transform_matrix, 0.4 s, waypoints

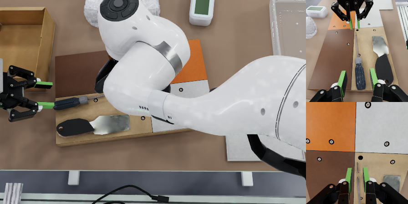R 481 76 81, 1 0 -100, -98 -20 -1, 25. L 431 293 128, 16 -80 -57, -98 -19 0, 51. Camera 153 0 856, 34 3 -94, 1 -100 -3
right matrix: 0.200 -0.980 0.006 0.481 -0.980 -0.200 0.001 0.076 0.000 -0.006 -1.000 0.081; gripper: 0.025
left matrix: 0.111 -0.981 0.159 0.431 -0.561 -0.194 -0.805 0.293 0.820 0.000 -0.572 0.128; gripper: 0.051

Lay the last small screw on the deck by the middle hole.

right matrix: 0.207 -0.978 0.003 0.480 -0.978 -0.207 -0.003 0.043 0.004 -0.003 -1.000 0.117; gripper: 0.050
left matrix: 0.111 -0.981 0.160 0.431 -0.561 -0.195 -0.804 0.293 0.820 0.000 -0.572 0.128; gripper: 0.050
